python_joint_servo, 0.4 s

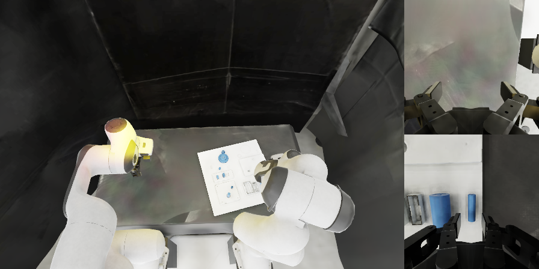R joints -30 -3 1 -167 -1 164 -83, 298 -420 56, 0 0 -100, 17 -99 0, 32. L joints 0 -41 -1 -153 1 112 45, 331 248 311, 1 2 -100, -100 3 -1, 85. Camera -85 -27 1222, 52 -1 -85, -5 -100 -2
right.servo_j([-0.527, -0.052, 0.010, -2.909, -0.013, 2.862, -1.456])
right.gripper.move(0.032)
left.servo_j([-0.006, -0.722, -0.018, -2.665, 0.010, 1.952, 0.789])
left.gripper.move(0.085)

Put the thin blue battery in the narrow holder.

right.servo_j([-0.527, 0.027, 0.009, -2.894, -0.019, 2.924, -1.449])
right.gripper.move(0.033)
